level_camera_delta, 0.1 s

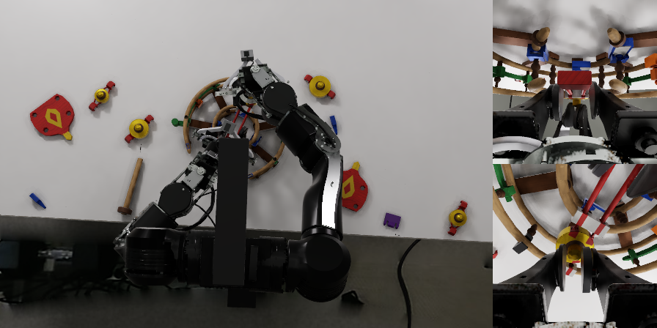R 11 1471 395, 0 99 17, -100 1 -5, 16. L -24 1493 318, 37 58 73, -90 2 44, 33. Camera 1560, 0 99 15, 100 0 0

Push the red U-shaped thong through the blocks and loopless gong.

R500500500500500500497 L497500497501499501499
